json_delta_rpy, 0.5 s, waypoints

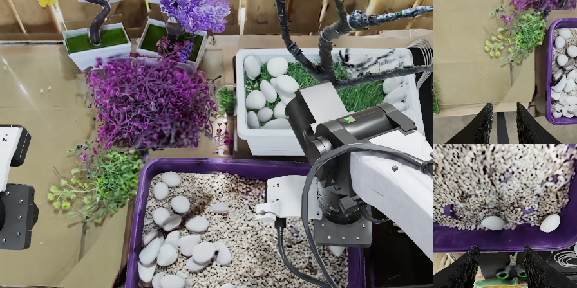R 273 -161 77, 3 -18 -98, 100 -8 5, 47. L 251 234 169, 36 -12 -93, -8 -99 10, 26. Camera 36 6 762, 46 0 -89, 0 -100 0

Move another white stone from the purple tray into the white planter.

{"right": {"position": {"x": -8.8, "y": -0.9, "z": -16.8}, "rotation": {"roll": 0.3, "pitch": 3.4, "yaw": 1.8}, "grip": 0.51}, "left": {"position": {"x": 0.1, "y": -0.7, "z": -0.5}, "rotation": {"roll": 0.4, "pitch": 0.1, "yaw": -0.1}, "grip": 0.28}}
